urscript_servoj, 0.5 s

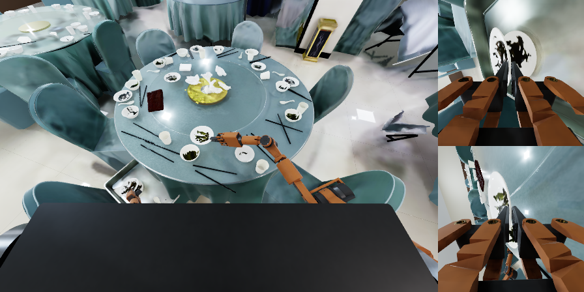R joints 130 -86 -121 -53 71 48 28, 568 29 101, 40 76 -52, -23 -47 -85, 4. L joints -75 -82 109 -56 67 43 -31, 343 583 -216, 46 52 -72, -49 -53 -69, 5. Torso joints 27. Base. Camera 58 -1 823, 54 -1 -84, 0 -100 1
servoj([2.2743, -1.4982, -2.1089, -0.9191, 1.2360, 0.8456, 0.4836]) # right
rq_move(240) # right
servoj([-1.3050, -1.4392, 1.9034, -0.9711, 1.1634, 0.7444, -0.5492]) # left
rq_move(238) # left
set_torso([0.027])
set_base([0.000, 0.000, 0.0000])

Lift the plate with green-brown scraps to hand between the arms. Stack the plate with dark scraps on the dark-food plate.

servoj([2.2928, -1.5213, -2.1144, -0.8749, 1.2550, 0.8415, 0.4523]) # right
rq_move(255) # right
rq_move(255) # left
set_base([0.000, 0.000, 0.0001])
